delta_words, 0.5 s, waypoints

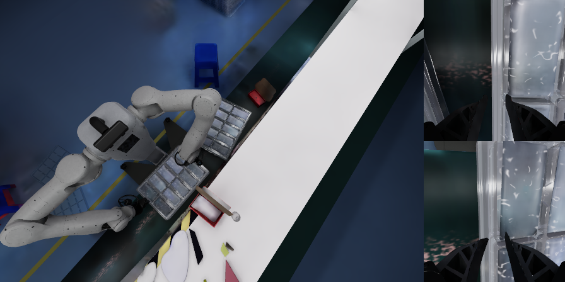R -416 1140 -95, 22 95 21, 63 -30 72, 26. L -117 1134 190, 3 100 4, -65 5 -75, 26. Camera 1224, 0 96 27, 100 0 0

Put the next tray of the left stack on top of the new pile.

R right 2 up 32 near 1 tipaway 0 open 1 L right 1 up 32 near 2 tipaway 0 open 1
